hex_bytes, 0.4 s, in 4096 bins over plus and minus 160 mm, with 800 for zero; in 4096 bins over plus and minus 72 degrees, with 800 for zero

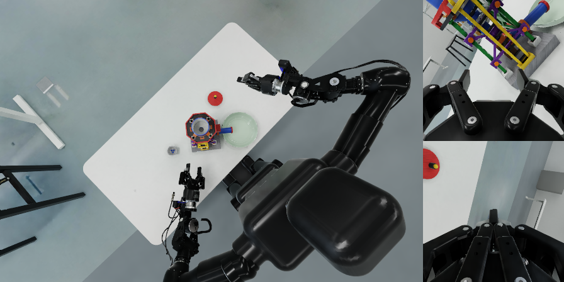R 113 866 345, -76 53 37, -52 -84 14, 0. L -91 1034 -17, 7 27 96, 66 71 -25, 70. Camera 1173, -1 99 10, 100 1 0

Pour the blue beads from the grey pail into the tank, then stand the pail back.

3C675B7548086AC877FFF6BF7B87E1750740C052F6
